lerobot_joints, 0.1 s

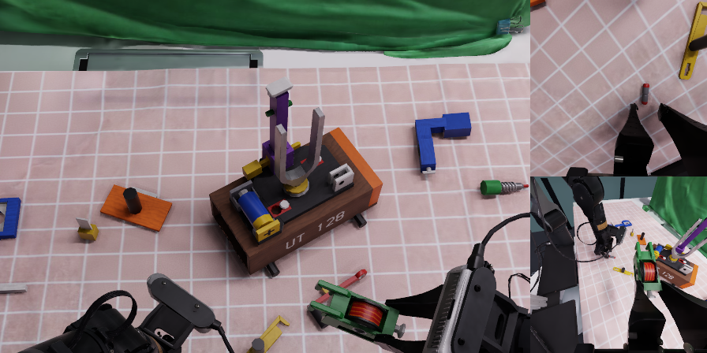R joints 8 60 -38 58 54 -91, 206 -104 213, 30 75 -59, 94 -33 6, 32. L joints -41 86 -37 2 35 -8, 197 136 30, 14 -10 -98, -58 -81 0, 35. Camera -1 14 861, 49 1 -87, 3 -100 0
{"right_j1.pos": 8.4, "right_j2.pos": 59.7, "right_j3.pos": -37.7, "right_j4.pos": 58.0, "right_j5.pos": 53.8, "right_j6.pos": -91.2, "right_grip.pos": 32, "left_j1.pos": -41.4, "left_j2.pos": 85.8, "left_j3.pos": -37.0, "left_j4.pos": 2.1, "left_j5.pos": 34.9, "left_j6.pos": -8.3, "left_grip.pos": 35}

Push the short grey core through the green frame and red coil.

{"right_j1.pos": 8.4, "right_j2.pos": 59.7, "right_j3.pos": -37.7, "right_j4.pos": 58.0, "right_j5.pos": 53.8, "right_j6.pos": -91.2, "right_grip.pos": 0, "left_j1.pos": -41.1, "left_j2.pos": 87.2, "left_j3.pos": -36.4, "left_j4.pos": 2.1, "left_j5.pos": 32.9, "left_j6.pos": -8.5, "left_grip.pos": 36}
